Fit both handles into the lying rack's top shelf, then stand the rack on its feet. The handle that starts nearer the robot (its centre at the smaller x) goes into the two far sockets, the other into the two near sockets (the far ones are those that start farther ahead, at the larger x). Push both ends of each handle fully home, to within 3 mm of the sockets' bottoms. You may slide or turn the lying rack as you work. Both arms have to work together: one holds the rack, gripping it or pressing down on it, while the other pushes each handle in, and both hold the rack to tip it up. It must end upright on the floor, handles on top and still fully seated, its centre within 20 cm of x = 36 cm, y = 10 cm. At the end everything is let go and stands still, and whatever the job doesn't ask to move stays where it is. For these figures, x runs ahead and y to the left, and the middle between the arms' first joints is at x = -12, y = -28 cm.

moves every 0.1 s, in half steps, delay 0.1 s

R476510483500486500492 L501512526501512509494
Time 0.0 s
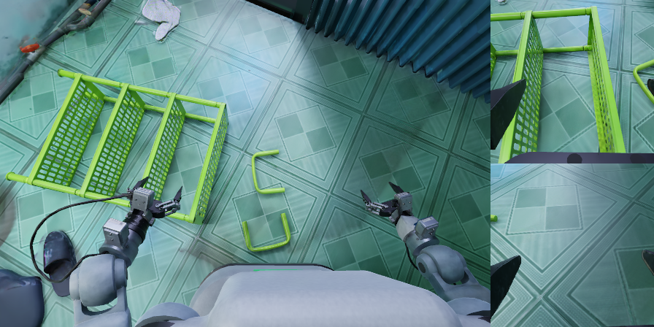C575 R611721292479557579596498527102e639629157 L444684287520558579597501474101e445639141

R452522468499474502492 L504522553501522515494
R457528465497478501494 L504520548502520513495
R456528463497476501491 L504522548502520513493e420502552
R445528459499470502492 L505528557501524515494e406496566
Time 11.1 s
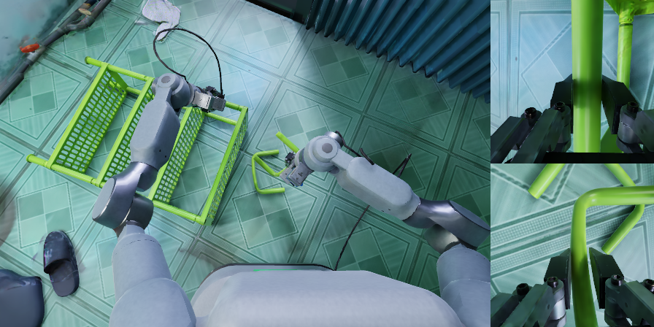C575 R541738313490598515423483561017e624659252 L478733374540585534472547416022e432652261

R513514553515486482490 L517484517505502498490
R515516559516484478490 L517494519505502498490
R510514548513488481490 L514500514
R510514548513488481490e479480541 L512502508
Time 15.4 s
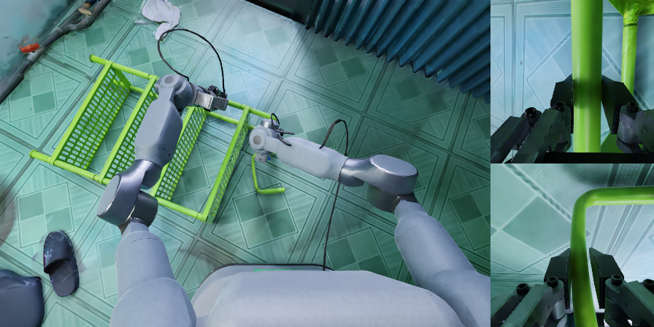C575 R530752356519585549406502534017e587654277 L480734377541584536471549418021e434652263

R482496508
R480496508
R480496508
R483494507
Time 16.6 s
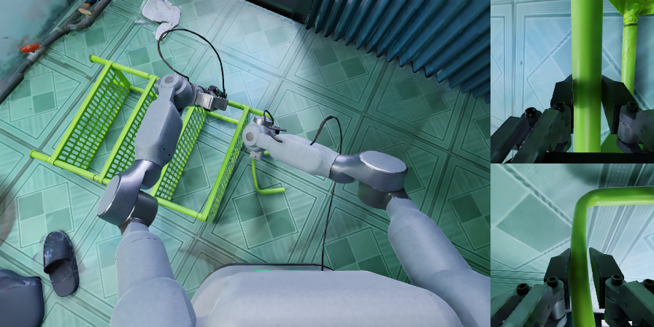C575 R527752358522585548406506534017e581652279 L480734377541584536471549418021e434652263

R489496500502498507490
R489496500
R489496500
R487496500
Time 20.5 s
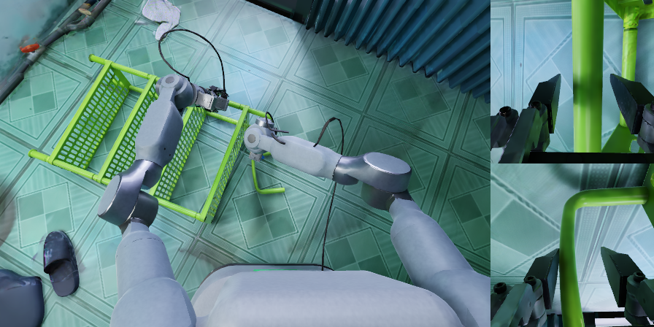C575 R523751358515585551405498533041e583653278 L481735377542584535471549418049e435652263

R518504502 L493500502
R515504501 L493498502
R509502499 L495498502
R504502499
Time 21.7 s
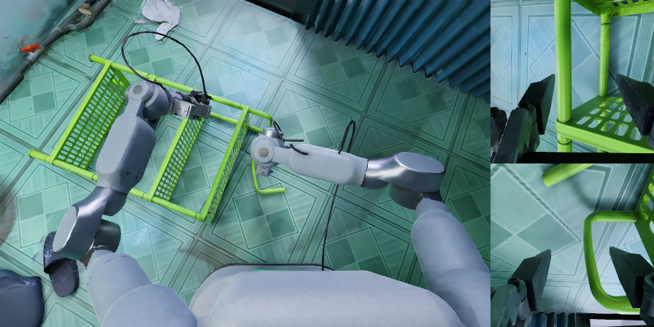C575 R526737337511589545403500524054e600649278 L468716360542583538472551419055e415648244

R497514448493486502507 L490490456504502499507
R494520434489480500507 L486486444505502498507
R497528418485476499505e524490498 L475488427504500499505
R476532430485478499500e502492507 L481486429
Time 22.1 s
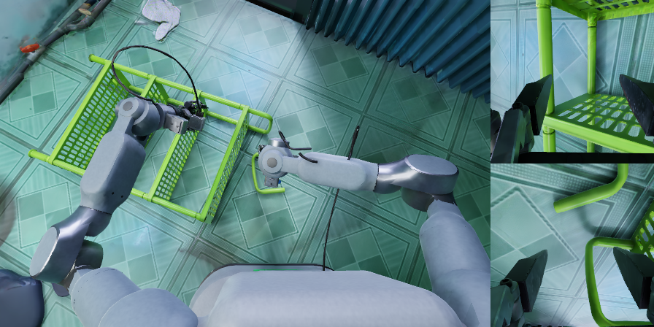C575 R526739327506591540401500513061e606648277 L464714350542581540473554420061e407645233

R459532443487478500500 L483486428503502499500
R449534448487480500500 L480486431505500498500e466464428
R472526465492488499500 L488492455e481480453
R470526464492488499500 L492494452501502498506
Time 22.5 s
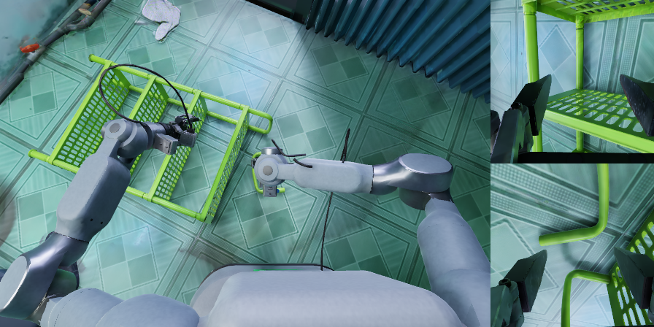C575 R518744317500594533400500500061e603648278 L459711337543580543473556422061e399638219

R461532456490482499500 L486486444503502497506
R449538446487480500500 L476488432504500499500
R473528463492488499500 L490496452
R493516483e491494507 L490500450
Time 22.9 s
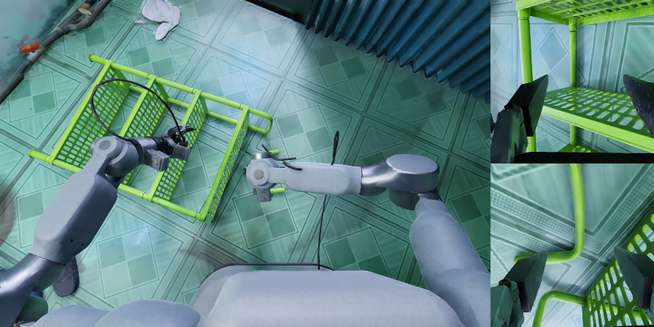C575 R510749309496596526401499489061e598650278 L455709326544578545474559423067e393625209

R503508492e497490509 L483494441503500499500
R501504496 L475496427504500499500
R502504494 L479510422
R501506492 L478524418500502500500e491318573
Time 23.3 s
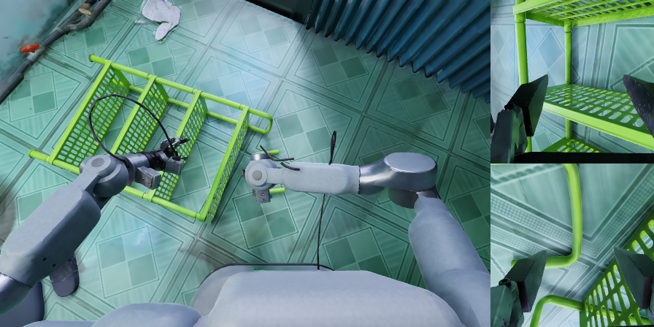C575 R510750309497597526401500489061e597649279 L452706317545575548476562426067e389607207

R500504494 L478530418
R499502496 L479536412497504503500
L475532415500500500500
L473526422
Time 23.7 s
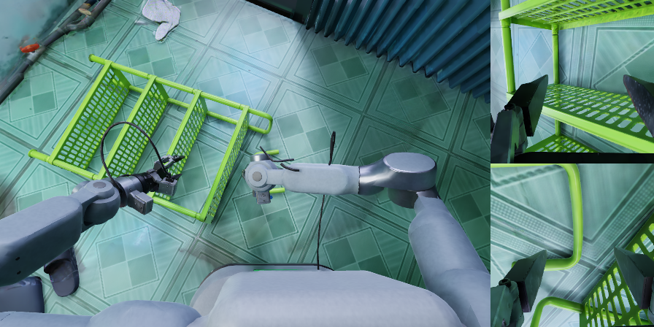C575 R510750308497597526401500488061e597649279 L447710303545574550475564428067e389580219

L474526425501500498500
L475522427
L472524424502500501500
L469524427502500501500
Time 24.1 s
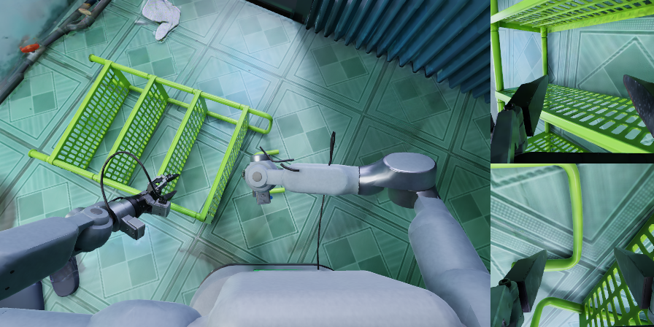C575 R510751308497597526401500488061e597649279 L442714287547571552476567430067e390575222

L469526425501498498500
L471524432503498499500
L481518453
Re497492508 L484514462
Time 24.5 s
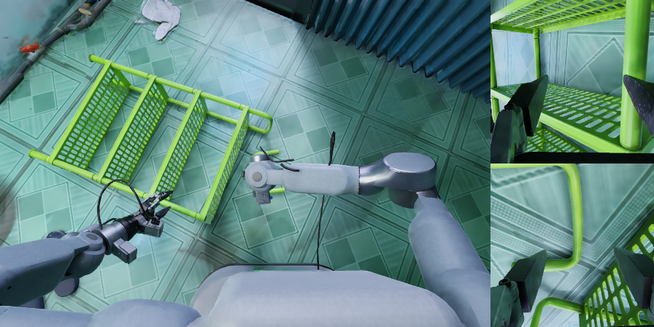C575 R510750308497597526401500488061e597649279 L438718276547570554477569431067e390576223

Re497492508 L484510469
L485514465500500500500
L487512470
L489510477502498501500
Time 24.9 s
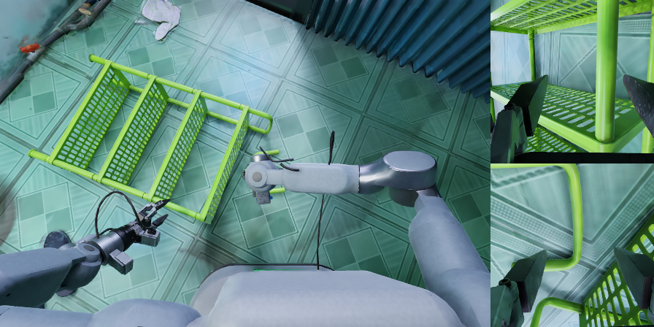C575 R510751308497597526401500488061e597648280 L436719270548569554477569432067e390577223

L490508481
L493506483
L492506487
L494506487
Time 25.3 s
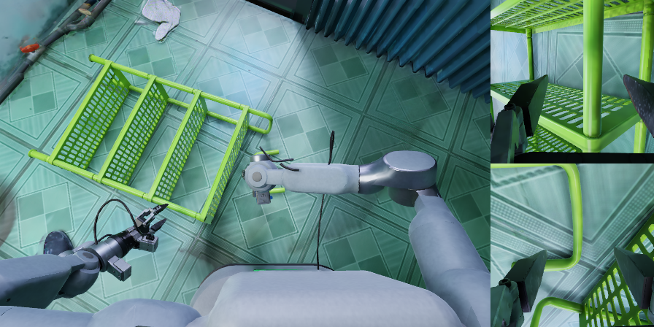C575 R510750308497597526401500488061e597648280 L435720267547569555477570432067e390578222

L494506487
L494506487
L495504490
L498502495
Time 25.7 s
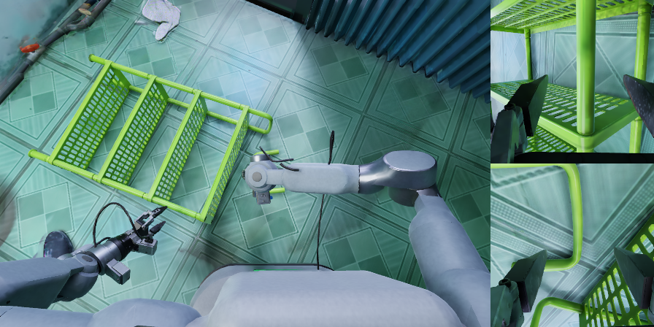C575 R510750308497597526401500488061e597648280 L434721265547569555477570432067e390579222

hold
hold
hold
R499530504500500500487 L509518512501500498491
R499560508500500500487 L519534524501500498491
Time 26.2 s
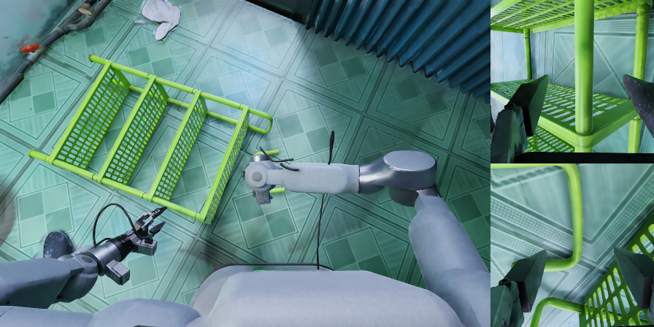C575 R509751308496597526401500488060e596648280 L434722265547569555477570432066e389580222

R507578509499500497491 L523538536502500501493
R511554506 L515522529
R507552509499502497492 L513520528503498499492
R502564511500500500493e477532475 L515530529500498500492
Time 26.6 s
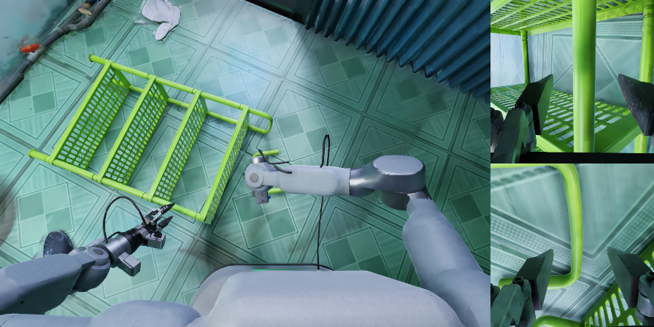C575 R509763310496597525401499488047e592652277 L438729270547569555477570432056e388588215

R508550507501500498495e485530476 L513520522500500500494
R509538505 L510514520502500501494
R495532513 L510520520502500501495
R500522511500504500460 L509512516501500498460
